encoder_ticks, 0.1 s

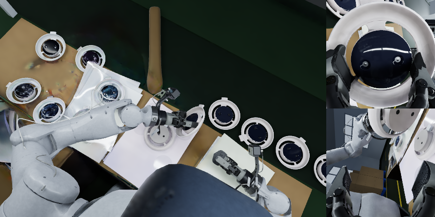R joints -76 -59 67 -80 26 -30 67, 347 -63 193, 10 99 4, 28 1 -96, 97. L joints 72 -46 -50 -100 -8 -4 -24, 415 82 176, 48 -79 -38, -20 -52 83, 87. Camera 163 51 1064, 26 16 -95, 53 -85 0
1178,1379,2810,1132,2341,1703,2815,97,2867,1530,1484,914,1960,2001,1778,87

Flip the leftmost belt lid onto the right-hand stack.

1183,1380,2806,1128,2338,1715,2816,97,2893,1531,1480,898,1948,1985,1798,50
